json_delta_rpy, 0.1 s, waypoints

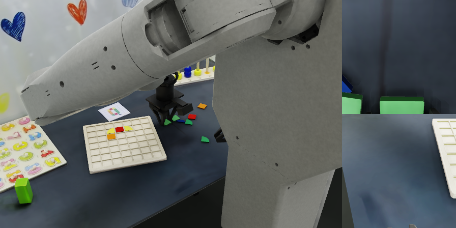R 190 -5 118, 38 86 -33, 91 -41 -1, 10. L 453 -31 12, 1 -1 -100, -7 100 -1, 35. Camera -370 612 779, 63 -51 -58, -63 -78 0

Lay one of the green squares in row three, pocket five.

{"right": {"position": {"x": -0.9, "y": 0.5, "z": 0.1}, "rotation": {"roll": -0.1, "pitch": 0.5, "yaw": 0.1}, "grip": 0.12}, "left": {"position": {"x": -0.4, "y": -0.1, "z": -2.8}, "rotation": {"roll": 0.0, "pitch": 0.4, "yaw": 0.0}, "grip": 0.38}}
